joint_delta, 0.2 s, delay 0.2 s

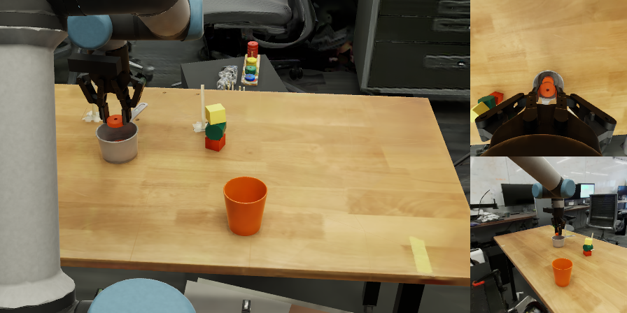R joints -173 -61 93 -121 -90 191, 615 215 99, 0 0 -100, 7 100 0, 33. Camera -432 -143 757, 81 9 -58, 11 -99 0

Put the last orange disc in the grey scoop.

R500507505488500499467
